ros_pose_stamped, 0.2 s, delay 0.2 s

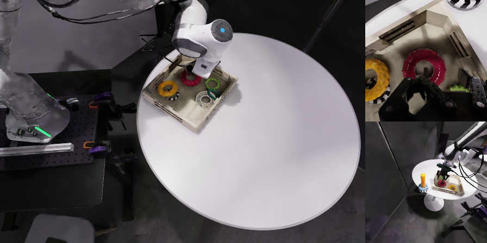R 592 194 41, -10 34 -94, 96 29 1, 63. Camera 469 -437 826, 4 45 -89, 100 -8 0
pose: {position: {x: 0.5919, y: 0.1940, z: 0.0412}, orientation: {x: -0.586, y: -0.790, z: -0.109, w: 0.143}}
gripper: {position: 0.0633}

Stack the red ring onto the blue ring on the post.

pose: {position: {x: 0.5849, y: 0.1663, z: 0.0484}, orientation: {x: -0.441, y: -0.864, z: -0.104, w: 0.218}}
gripper: {position: 0.0877}
